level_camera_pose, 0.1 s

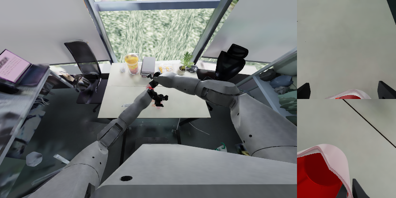R 51 747 514, -17 96 21, 76 -1 65, 6. L 154 781 333, 65 75 -12, -20 1 -98, 72. Base. Camera 874, 1 90 44, 100 -1 0
R513687379483596521576499565006 L539695333565575488480501402072 B500500500

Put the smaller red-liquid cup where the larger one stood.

R513687379483596521576499565003 L538696333564576488481501402072
